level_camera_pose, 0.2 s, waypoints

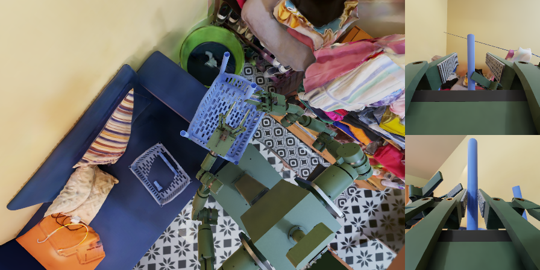R 199 873 195, -87 -49 8, 1 14 99, 20. L 157 822 143, 47 -31 83, 85 -7 -52, 58. Camera 1640, 0 100 4, 100 0 0
R550718299413451508501514599020 L539705286547469583585493448058

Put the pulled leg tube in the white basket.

R550718299413451508502514599000 L544703296547469583585493448044
